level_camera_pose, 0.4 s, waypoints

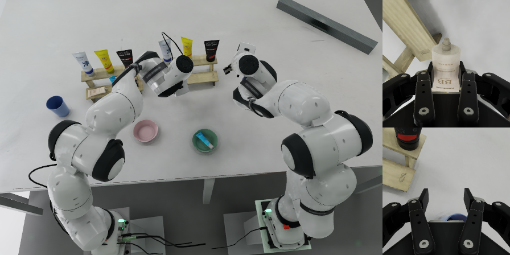R 192 959 816, 0 75 66, 88 -32 36, 58. L -144 1023 745, -31 88 37, -37 25 -90, 36. Camera 1143, -2 89 45, 100 2 0
R548740454500575566588468536058 L464756436469588537463525410036

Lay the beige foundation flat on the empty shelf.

R565736446499596527568481571058 L469753450458585532498535406000
